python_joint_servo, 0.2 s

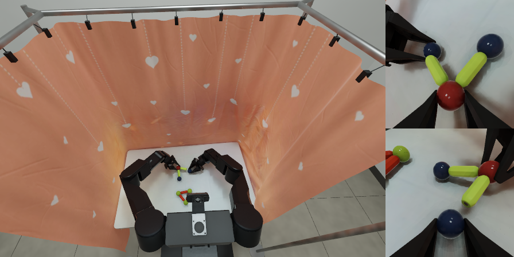R joints -60 7 79 -37 11 68 -48, 452 30 24, -38 78 -50, 89 45 3, 33. L joints 63 -31 -86 62 -33 -41 58, 474 131 42, -23 -69 -68, -60 65 -46, 33. Camera -117 26 1252, 63 -2 -78, -3 -100 -1
right.servo_j([-1.045, 0.118, 1.380, -0.639, 0.198, 1.193, -0.833])
right.gripper.move(0.033)
left.servo_j([1.105, -0.533, -1.505, 1.076, -0.584, -0.720, 1.014])
left.gripper.move(0.033)

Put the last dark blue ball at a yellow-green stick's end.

right.servo_j([-1.048, 0.131, 1.366, -0.655, 0.187, 1.190, -0.835])
right.gripper.move(0.023)
left.servo_j([1.090, -0.536, -1.506, 1.052, -0.586, -0.698, 1.025])
left.gripper.move(0.026)
